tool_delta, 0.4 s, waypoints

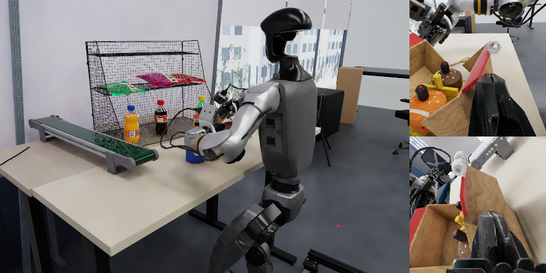R 47 321 1208, -66 19 -73, -44 69 58, 0. L 64 302 1019, 55 -1 83, 83 3 -55, 0. Camera 443, 0 32 95, 100 -1 0

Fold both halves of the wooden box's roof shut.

R473473505515488497501 L501444512501499499500
